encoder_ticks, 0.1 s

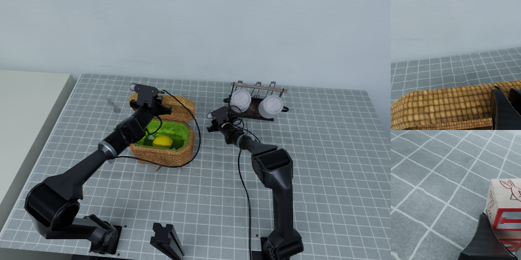R joints 21 129 -79 17 -11 -30, 542 -84 40, 80 26 -55, 42 -88 20, 32. L joints -27 83 -67 53 21 -58, 433 152 285, 90 -14 -42, -16 -99 0, 10. Camera -96 -22 911, 54 4 -84, 8 -100 1
2289,3518,1147,2240,1920,1708,32,1746,2990,1283,2645,2289,1386,10

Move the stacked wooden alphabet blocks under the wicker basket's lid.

2309,3602,953,2301,2044,1689,0,1746,2990,1283,2645,2289,1386,0
